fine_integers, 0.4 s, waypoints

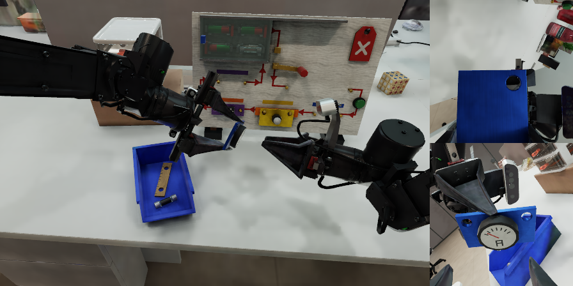R 330 -53 163, 29 96 4, 82 -22 -53, 59. L 347 19 169, 12 -85 -50, 43 -41 80, 52. Camera -30 33 483, 74 3 -67, 5 -100 1
33001,-5274,16308,-15186,-5683,-10237,5926,34725,1940,16867,20324,5382,-1402,5209

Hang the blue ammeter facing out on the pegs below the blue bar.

34524,-756,16064,-15275,-5708,-10154,6014,34709,1914,16904,20301,5356,-1425,4014
